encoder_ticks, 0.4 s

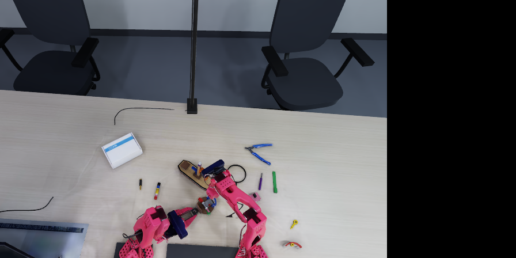R joints -37 13 -1 78 -82, 181 -69 52, 0 -2 -100, -66 75 -2, 3. L joints 57 25 80 -80 93, 123 15 18, 51 -74 -43, -83 -56 0, 19. Camera -105 24 878, 57 0 -82, 4 -100 3
1630,2201,2033,2938,1112,3,2696,2336,2961,1133,3101,19

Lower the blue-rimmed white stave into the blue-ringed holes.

1631,2213,2054,2905,1107,0,2704,2297,2969,1183,3103,0
